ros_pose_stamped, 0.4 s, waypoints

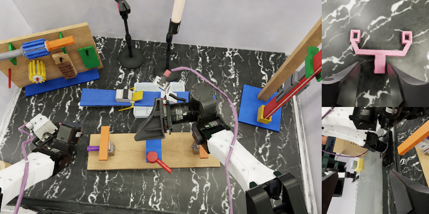R 268 28 252, -23 97 -4, 46 7 -89, 80. L 272 350 26, 46 66 -60, 80 -60 -4, 42. Camera 57 -41 893, 41 3 -91, 10 -100 1
right_pose: {position: {x: 0.2679, y: 0.0283, z: 0.2516}, orientation: {x: -0.675, y: -0.251, z: -0.087, w: 0.689}}
right_gripper: {position: 0.0803}
left_pose: {position: {x: 0.2722, y: 0.3500, z: 0.0262}, orientation: {x: -0.802, y: -0.394, z: -0.394, w: 0.217}}
left_gripper: {position: 0.0419}

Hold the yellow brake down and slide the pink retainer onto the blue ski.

right_pose: {position: {x: 0.2677, y: 0.0283, z: 0.2515}, orientation: {x: -0.675, y: -0.251, z: -0.087, w: 0.689}}
right_gripper: {position: 0.0806}
left_pose: {position: {x: 0.2790, y: 0.3447, z: 0.0239}, orientation: {x: -0.808, y: -0.392, z: -0.394, w: 0.197}}
left_gripper: {position: 0.0422}
